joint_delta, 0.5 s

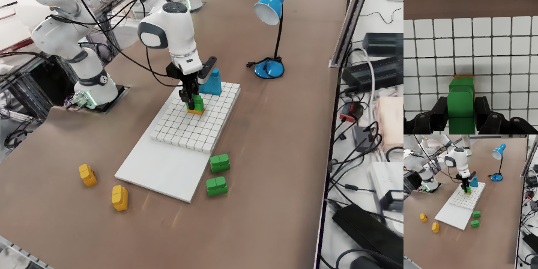R joints -5 7 4 -140 -1 149 3, 490 -1 90, 1 0 -100, -2 -100 0, 31. Camera 857 -626 722, -33 57 -75, 92 37 -12

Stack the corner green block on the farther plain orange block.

R500515499500498516501519
